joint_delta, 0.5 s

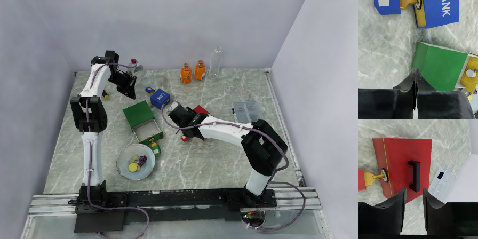R joints 48 100 64 -26 40 -16, 328 -114 110, 72 -17 -67, 51 -53 68, 26. L joints -4 142 135 -73 34 36, 488 199 95, 12 -57 -82, -70 -63 33, 0. Camera -175 -1 952, 52 -2 -85, -3 -100 0

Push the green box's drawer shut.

R518468514437505524499
